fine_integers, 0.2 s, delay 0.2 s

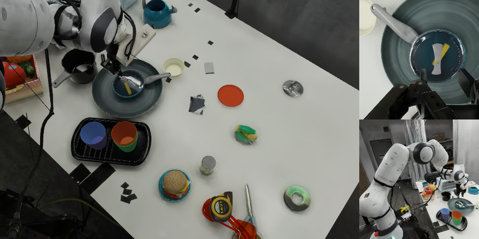R 690 -32 128, 5 -4 -100, -97 22 -6, 47. Camera 192 -431 929, 43 17 -88, 39 -92 1
68952,-3247,12799,-19534,24432,-973,4749

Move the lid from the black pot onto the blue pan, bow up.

done
